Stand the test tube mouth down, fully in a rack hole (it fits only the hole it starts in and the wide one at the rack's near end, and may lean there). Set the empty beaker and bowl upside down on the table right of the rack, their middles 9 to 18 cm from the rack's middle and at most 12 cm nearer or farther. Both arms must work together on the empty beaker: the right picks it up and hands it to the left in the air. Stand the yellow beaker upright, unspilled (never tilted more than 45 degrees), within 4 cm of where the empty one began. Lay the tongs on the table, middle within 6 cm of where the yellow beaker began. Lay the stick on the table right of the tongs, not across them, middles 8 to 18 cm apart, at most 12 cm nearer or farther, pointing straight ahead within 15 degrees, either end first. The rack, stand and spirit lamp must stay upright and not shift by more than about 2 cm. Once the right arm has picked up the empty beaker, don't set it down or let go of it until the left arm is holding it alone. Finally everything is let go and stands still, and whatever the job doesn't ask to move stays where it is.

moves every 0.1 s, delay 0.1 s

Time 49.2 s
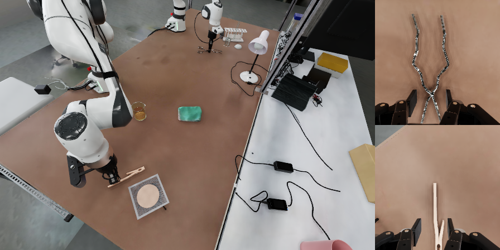C555 R441671298500600500448499586044e405557402 L562692598500600501488501401043e510540659

L500501499499500500462
L500502499499500500472
L501501499500500500482
L500501499500500500484
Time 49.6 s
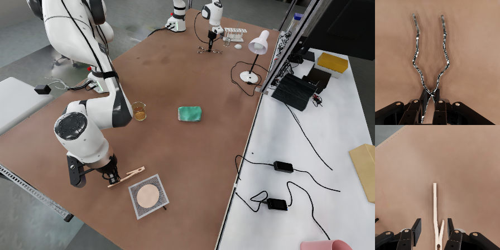C555 R441671298500600500448499586044e405557402 L562692598500600500488500401016e510540659

L500501499500500500484
L500501499500500500484
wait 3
L501492499
L500483500
L500467500
L500459502
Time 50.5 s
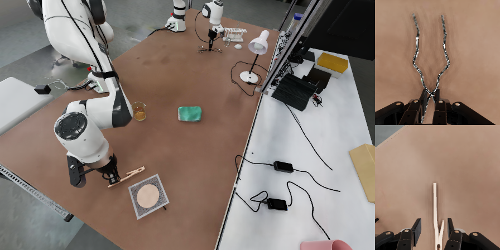C555 R441671298500600500448499586044e405557402 L562688597500600500488500401016e509539661

L499465502
L499475502
L499490501
L500496501
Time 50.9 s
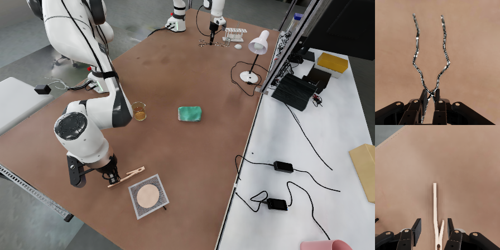C555 R441671298500600500448499586044e405557402 L562675597500600500488500401016e505534669

hold
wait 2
R501507499 L492500493500501500490
R501515499 L485500486500503500490
R502527498 L472500474500505500490
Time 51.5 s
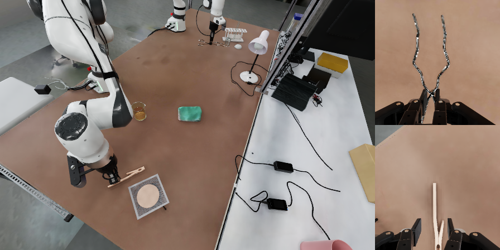C555 R440673298499600501448499586044e405558402 L560675596500600500486500401016e505533668

R503533498500499499500 L467500469500506500490
R504533498 L461501462500508500490
R503529497 L458501459500508500490
R502520497 L457501458500508500490
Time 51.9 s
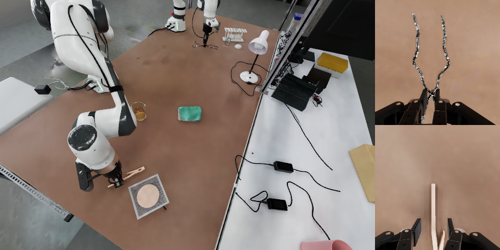C555 R441686298499600501448499585044e407563399 L545675582500600500475500403016e502535664

R502514498 L457500458500508500490
R502507499 L458500458500507501490
R502505499 L458501458501507501490
R501503499500500499460 L459507460501506500490
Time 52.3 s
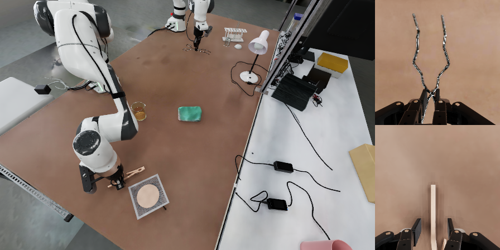C555 R441691298499600501448499585044e408566397 L527675564500600500464500407016e499539656

R501502499500500499460 L460511461500505500490
R501501499500500499460 L468519468500503500490
R502500499500500499469 L476524474500502500490
R502500499500499499478 L487526484
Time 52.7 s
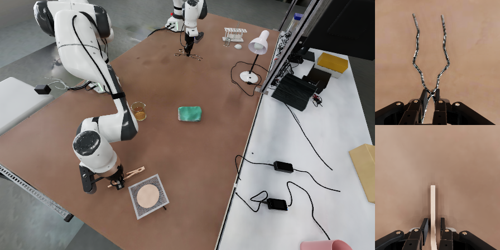C555 R441691297499600501448499585018e408567397 L512681549500600500457500410016e496546646

R501500499500499500487 L491525489
R501501499500500500494 L498519495
R501501499500500500494 L500514497
R500501499500500500494 L500508498
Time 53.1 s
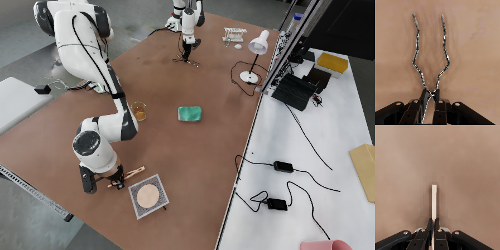C555 R441691297500600501447499585007e408567397 L509690546500600500457500410016e496552640

L500504499
L500502499
hold
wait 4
R500494500 L500501499500500500527
